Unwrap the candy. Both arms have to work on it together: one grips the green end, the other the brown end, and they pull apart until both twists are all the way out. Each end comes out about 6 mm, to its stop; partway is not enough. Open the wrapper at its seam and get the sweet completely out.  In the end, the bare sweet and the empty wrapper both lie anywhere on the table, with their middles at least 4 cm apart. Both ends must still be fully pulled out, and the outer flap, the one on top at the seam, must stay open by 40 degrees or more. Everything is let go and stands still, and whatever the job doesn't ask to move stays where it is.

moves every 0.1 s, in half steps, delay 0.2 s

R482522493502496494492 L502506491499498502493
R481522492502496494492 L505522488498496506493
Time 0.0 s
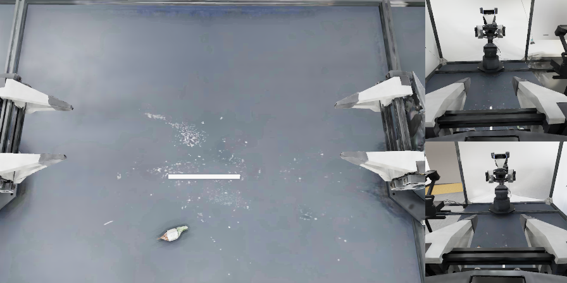C573 R540620290400491498497502600063 L453623290600496498498500400062

R470538486503494490500 L507534472495496509500
R478526489501496493500 L505532460492502509500
R469540484503494490500 L509546464490496512500
R460550482503492487500 L512556473493488515500
R451560478506490484500 L512564466496486517500
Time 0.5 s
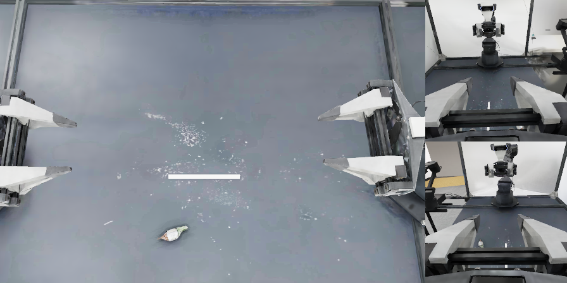C573 R535626288400497495495502600055 L454628286600500500500500400056

R461542481503490490500 L509550474497490513500
R460536480502490491500 L510550475500490513500
R453538479503490490500 L513552475498488514500
R447546477505490488500 L515556463498490514500
R458530481504492493500 L514536470498492509500
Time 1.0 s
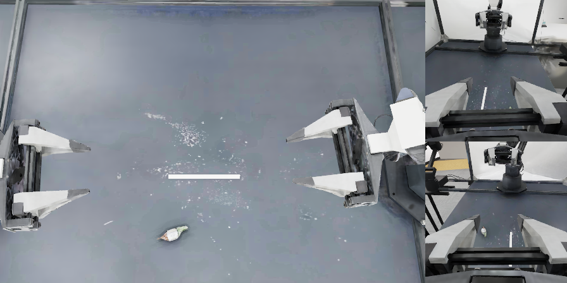C573 R526639284401510488488500599055 L456641280599512509509497400056

R458532481502492494500 L516534472498492509500
R451540480502490491500 L517542470497490510500
R445546478502490488500 L518552463497490513500
R457530483502492491500 L516536469499494507500
R458532481504492493500 L516536472499494507500
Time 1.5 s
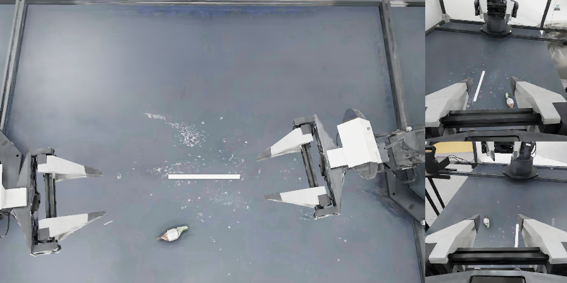C573 R517652280404521483482499598055 L459653274596524516517497402056

R453538479504490493500 L517542470497492510500
R448548475503488490500 L520550467497490513500
R457530480501490493500 L516538472498492509500
R457530480501490493500 L516538474498492509500
R454538480502490491500 L520544475495490509500
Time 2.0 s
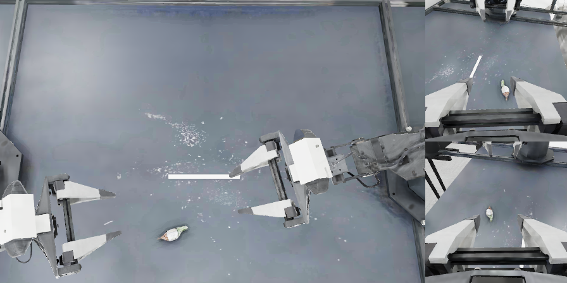C573 R508664276408532477475499597055 L462665268592533522524498403056

R450550479505490488500 L521554471495490512500
R460534482504492493500 L518540476495494509500
R460534482502492491500 L518542478497494510500
R457536483502492491500 L521546481495492512500
R458538481502492491500 L522544482495492509500
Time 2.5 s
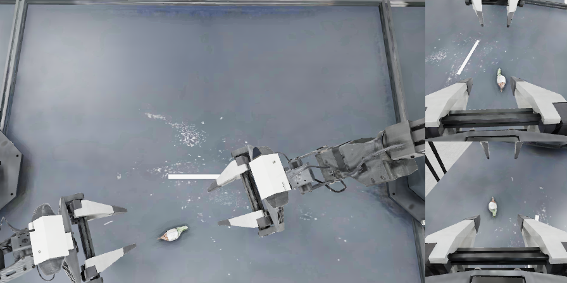C573 R500676272414542472469500595055 L465676263587542528531499405056

R466526485502492494500 L519534487495494506500
R471518489501494496500 L518526497496494505500
R474510491501494498500 L517520501496494505500
R476508491 L517514504496494505500
R478500492502496501500 L516510503497494503500
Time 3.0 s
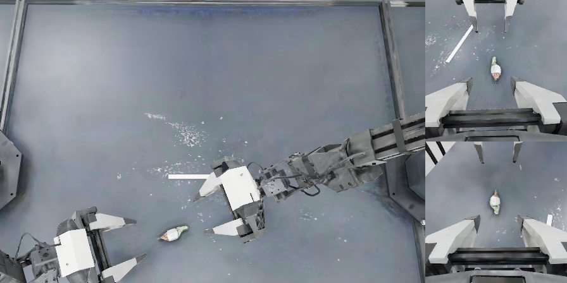C573 R494686269420550468464501593055 L467686260582549530535500406056

R481498495 L514506502
R482494493502498501500 L512504502497498500500
R484494494500498500500 L513502500497498500500
R484494494 L513502503497496500500
R484492494500498503500 L514500502
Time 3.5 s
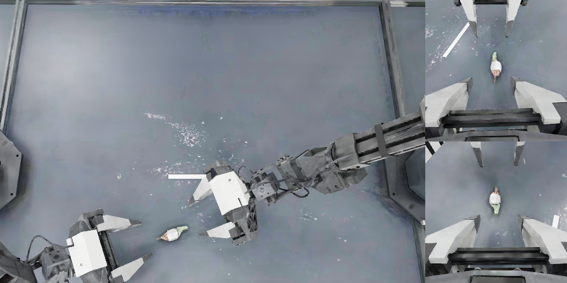C573 R492691268422553467462501593055 L469691260579552532537501407056

R485486496 L512496502
R487480497 L509492502
R488478498 L510488500
R490478497 L508488499
R491478498 L509488502
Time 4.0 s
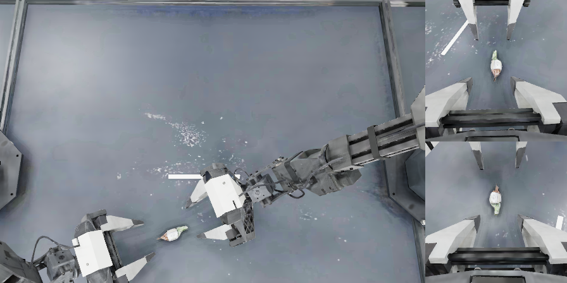C573 R491693268423555467461501592055 L470692260578553533539501408056

R488478498 L509488502
R493482499 L507488501
R493480499 L506490499
R496484499 L504492498
R496486499 L503494497
R498492499 L500496500
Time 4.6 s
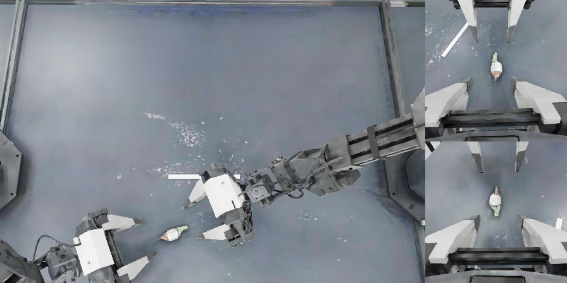C573 R490692268423554467461501592055 L470692260578553533539500408056

R499494502
hold
hold
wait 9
R494504492500500500473 L510506503499502502473
R489508485500502500473 L519510503499504502473
